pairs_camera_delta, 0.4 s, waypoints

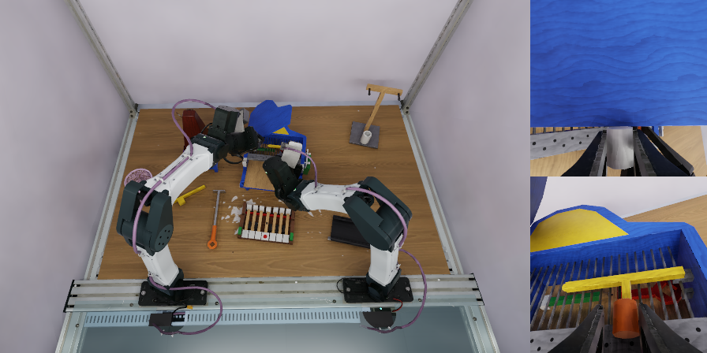R 64 -70 1008, 4 -62 78, 97 21 12, 23. L -20 -115 962, 60 -14 79, 75 -23 -62, 17. Camera 968, -1 -50 -87

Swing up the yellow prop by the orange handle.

R: position x=+1 y=+2 z=+1 rotation rx=-0.2 ry=+0.3 rz=+0.1 grip=-11 | L: position x=+2 y=+2 z=+1 rotation rx=-0.3 ry=+0.0 rz=+0.1 grip=-5
